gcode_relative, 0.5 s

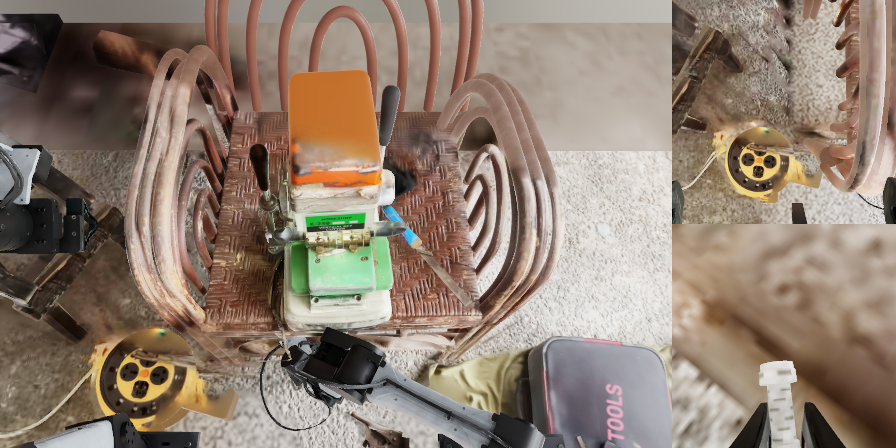R 265 80 20, 53 41 -74, 61 -79 0, 18. L 276 359 708, 49 1 -87, 2 -100 -1, 98. Camera -26 -34 1268, 48 1 -88, 1 -100 0

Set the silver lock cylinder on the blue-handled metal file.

T1 G91 G1 X-25.4 Y-5.8 Z21.5 A-1.8 B0.3 C-0.5 S0.0
